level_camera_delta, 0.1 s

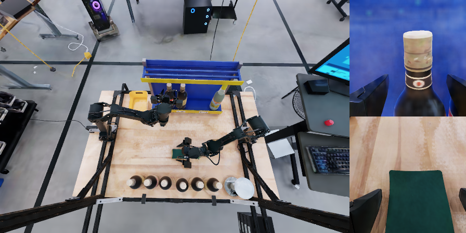R 20 901 147, -81 59 4, 4 -2 100, 79. L -37 680 468, 14 4 99, 99 4 -14, 57. Camera 929, 0 91 41, 100 0 0

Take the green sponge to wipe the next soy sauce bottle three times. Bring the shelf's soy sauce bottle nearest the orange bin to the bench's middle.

R484511501500500500501 L503499517500500501499
